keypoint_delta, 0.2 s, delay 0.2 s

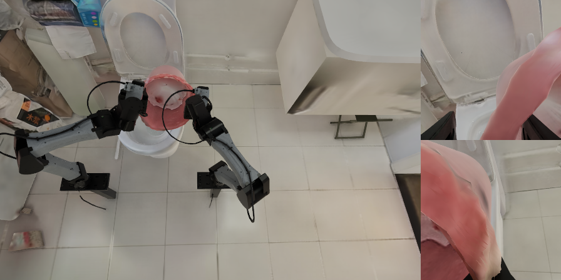R -26 867 525, -21 55 81, 97 24 9, 3. L -245 803 541, 4 26 97, 97 24 -10, 52. Camera 1505, 5 92 38, 100 -5 0

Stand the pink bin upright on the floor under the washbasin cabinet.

R504492501507494505498494502 L502482443505500499496499500
